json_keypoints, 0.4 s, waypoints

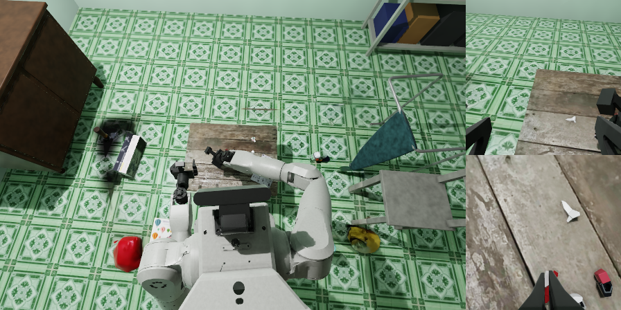R 528 99 51, 28 46 -84, 84 -54 -1, 4. L 454 238 258, 94 -3 -35, -3 -100 0, 89. Camera 60 -3 1391, 34 -1 -94, -8 -100 -1
{"right": {"points": [494.0, 43.6, 151.6, 518.1, 105.3, 50.9, 538.2, 92.3, 50.6]}, "left": {"points": [341.7, 241.1, 299.5, 452.6, 183.3, 257.9, 455.7, 292.4, 257.6]}}

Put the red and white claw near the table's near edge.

{"right": {"points": [485.3, 36.6, 163.2, 513.2, 96.8, 62.7, 529.8, 85.7, 62.7]}, "left": {"points": [341.7, 240.9, 299.4, 452.6, 183.1, 257.9, 455.7, 292.0, 257.6]}}
